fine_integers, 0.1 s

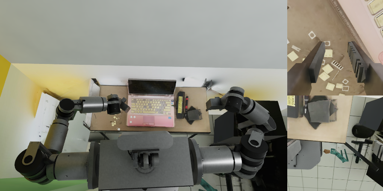R 298 -440 248, 1 1 -100, 2 -100 -1, 78. L 404 132 52, 13 -11 -99, -62 -78 1, 26. Camera -29 14 1351, 37 -3 -93, -4 -100 1
29773,-44027,24793,-31283,-283,-157,7768,40391,13165,5240,28983,-10129,2421,2578

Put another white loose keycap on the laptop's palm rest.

29773,-44033,24793,-31284,-279,-157,7764,43426,17032,5210,30122,-7029,2240,2389
